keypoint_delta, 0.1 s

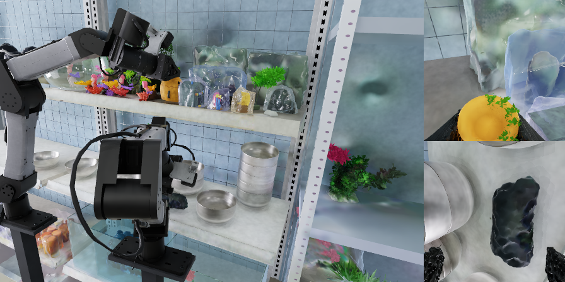R -108 395 743, 17 81 56, -17 58 -79, 80. L -114 53 795, 58 23 78, 79 4 -61, 35. Camera 507, 2 31 95, 100 -5 0

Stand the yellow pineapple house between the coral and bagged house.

R500500500501497504499503496 L497503503460486534514489489
